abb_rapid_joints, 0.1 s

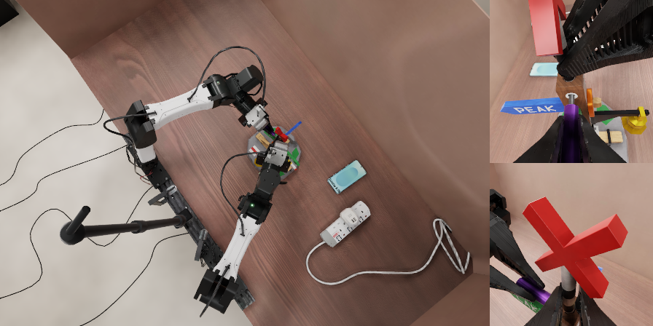R joints 29 84 60 9 -8 -3, 408 -1 292, 78 58 -25, 60 -80 0, 9. L joints -10 103 92 -44 54 62, 407 48 265, 21 -85 -48, -97 -13 -20, 12. Camera 181 -132 1406, 8 12 -99, 81 -58 0
T_ROB_R: MoveAbsJ [29.0,83.8,60.4,9.2,-8.2,-3.1], vmax, fine, tool0;
T_ROB_R: g_MoveTo 9.0;
T_ROB_L: MoveAbsJ [-10.4,103.2,92.2,-44.0,54.5,62.4], vmax, fine, tool0;
T_ROB_L: g_MoveTo 11.7;

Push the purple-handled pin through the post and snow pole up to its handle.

T_ROB_R: g_MoveTo 0.0;
T_ROB_L: MoveAbsJ [-11.2,103.3,92.3,-43.1,53.6,61.4], vmax, fine, tool0;
T_ROB_L: g_MoveTo 9.8;
